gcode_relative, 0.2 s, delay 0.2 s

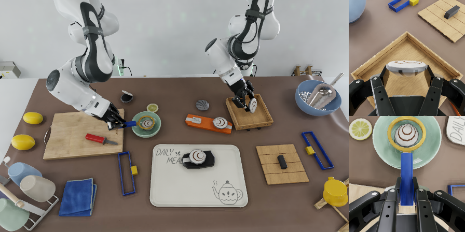R 502 -242 87, -9 49 -87, 98 21 1, 20. L 408 341 75, 42 59 -69, 80 -60 -2, 68. Camera 1044 -44 891, -58 3 -81, 3 100 1

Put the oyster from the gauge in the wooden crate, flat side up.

T1 G91 G1 X-0.2 Y-0.1 Z-0.4 A0.0 B0.0 C0.0 S0.3
T2 G91 G1 X0.3 Y-0.7 Z-9.3 A0.0 B-0.2 C0.0 S27.1
